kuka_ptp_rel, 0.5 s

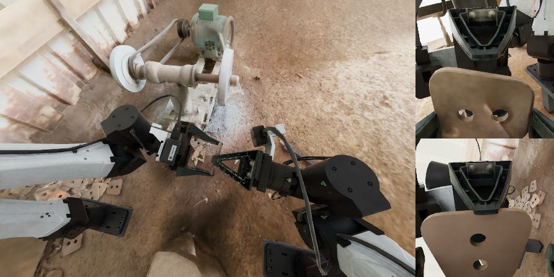R joints 25 73 16 54 -57 75, 205 -68 320, 14 99 -2, 23 -5 -97, 97. L joints -41 99 38 59 57 15, 210 -47 320, -14 -99 -1, -96 13 -24, 69. Camera 135 -74 601, 39 15 -91, 17 -98 -9

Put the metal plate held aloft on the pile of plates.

R: PTP_REL {A1 0.04, A2 0.02, A3 -0.06, A4 0.01, A5 0.07, A6 0.00}
R: GRIP(98.2)
L: GRIP(49.6)
